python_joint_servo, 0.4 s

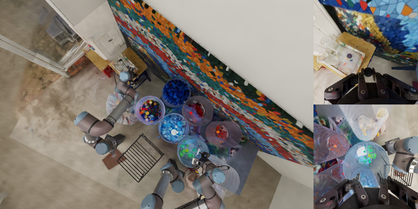R joints 61 -115 100 -73 -81 -100, 337 -371 401, 5 16 -98, -95 32 0, 57. L joints 83 -59 85 -135 -85 -192, 763 450 157, 33 4 -94, 11 -99 0, 30. Camera 476 56 1569, 8 4 -100, 43 -90 0
right.servo_j([1.060, -2.016, 1.746, -1.269, -1.410, -1.751])
right.gripper.move(0.057)
left.servo_j([1.449, -1.037, 1.488, -2.359, -1.489, -3.350])
left.gripper.move(0.030)

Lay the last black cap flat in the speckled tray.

left.servo_j([1.595, -0.869, 1.463, -2.537, -1.461, -3.411])
left.gripper.move(0.000)
